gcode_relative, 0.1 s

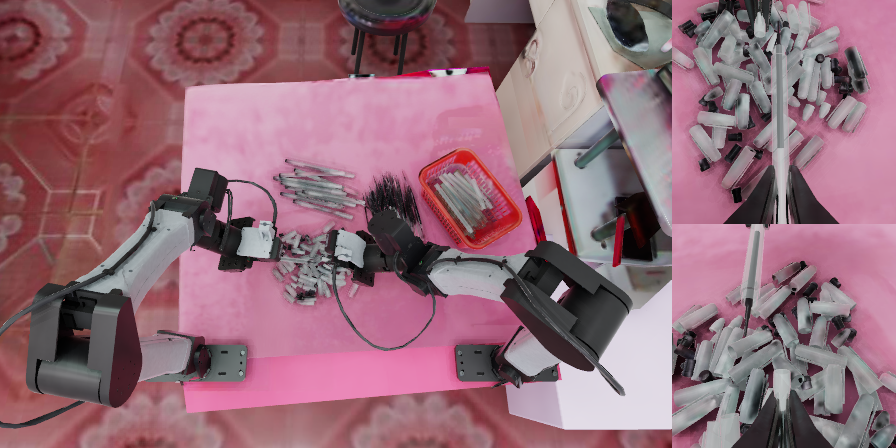R 204 39 39, 10 80 -59, 99 -12 0, 5. L 205 172 69, -8 -60 -80, -99 12 1, 8. Camera 0 40 862, 33 -1 -94, 0 -100 1

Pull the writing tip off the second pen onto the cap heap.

T1 G91 G1 X-0.5 Y-0.1 Z-0.7 A0.0 B-0.1 C0.2 S0.0
T2 G91 G1 X0.0 Y0.0 Z0.0 A0.0 B0.0 C0.0 S0.0
